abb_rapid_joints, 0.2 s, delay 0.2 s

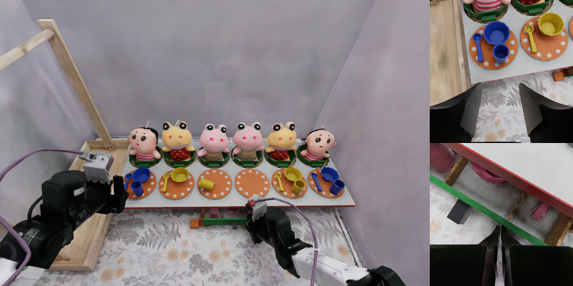R joints 21 71 15 21 -10 -4, 269 -173 28, 69 44 -57, 52 -85 -3, 0. L joints -14 49 57 -38 -4 -4, 270 246 258, 86 -14 -50, -16 -99 1, 54. Camera -68 -24 810, 70 -3 -71, -1 -100 3
T_ROB_R: MoveAbsJ [21.3,70.8,14.7,21.2,-9.6,-4.2], vmax, fine, tool0;
T_ROB_R: g_MoveTo 0.0;
T_ROB_L: MoveAbsJ [-14.4,49.4,57.1,-37.8,-4.1,-3.5], vmax, fine, tool0;
T_ROB_L: g_MoveTo 53.7;

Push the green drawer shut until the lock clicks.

T_ROB_R: MoveAbsJ [20.2,73.1,17.9,26.3,-10.9,-5.7], vmax, fine, tool0;
T_ROB_L: g_MoveTo 53.6;
